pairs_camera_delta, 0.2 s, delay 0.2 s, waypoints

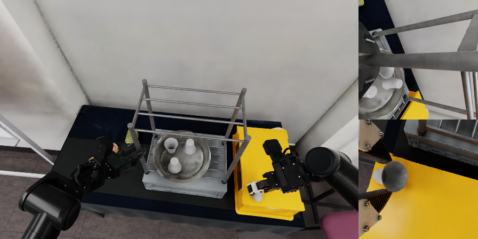R 338 310 875, -1 51 86, 99 -11 8, 54. L -149 110 781, 55 -29 78, 78 51 -36, 18. Camera 1051, 0 -58 -82

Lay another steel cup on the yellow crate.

R: position x=-3 y=-1 z=+20 rotation rx=-0.1 ry=+0.0 rz=-0.1 grip=-36 | L: position x=+0 y=+1 z=+0 rotation rx=+0.1 ry=+0.0 rz=-0.3 grip=-18
